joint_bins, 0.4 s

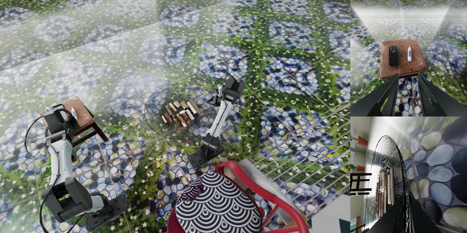R joints -57 152 93 -33 -54 -30, 344 -576 54, 67 45 -59, -18 -67 -72, 8. L joints -4 81 67 -24 -1 -1, 419 268 390, 78 -2 -62, -3 -100 0, 40. Camera -253 63 1205, 45 -27 -85, -51 -86 0

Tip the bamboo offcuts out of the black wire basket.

128 128 128 128 128 128 0 129 128 128 128 128 128 104
